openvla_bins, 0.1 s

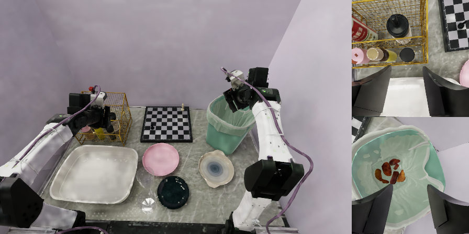R 289 -69 742, -7 -14 99, 86 -51 -2, 64. L -355 20 766, 2 -13 99, 99 16 0, 57. Camera 803, 2 -70 -71

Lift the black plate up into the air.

126 133 124 125 125 131 190 128 128 128 128 128 128 171
